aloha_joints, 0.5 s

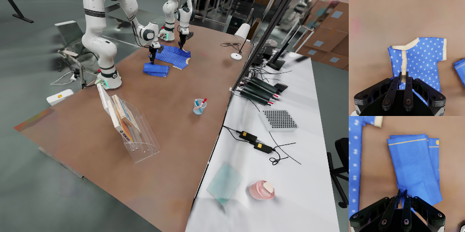R joints 90 16 -16 -139 3 145 57, 143 -99 39, 2 -17 -99, 26 -95 17, 16. L joints 1 0 -47 -148 0 147 -39, 313 221 116, 0 1 -100, -11 -99 -1, 12. Camera 857 -1154 869, -20 55 -81, 89 45 9
[0.022, -0.001, -0.819, -2.580, 0.006, 2.558, -0.685, 0.14, 1.577, 0.275, -0.286, -2.424, 0.047, 2.538, 0.998, 0.19]

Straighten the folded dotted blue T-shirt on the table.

[-0.151, 0.361, -0.648, -2.405, 0.441, 2.635, -1.064, 0.00, 1.573, 0.280, -0.286, -2.436, 0.047, 2.572, 0.985, 0.00]
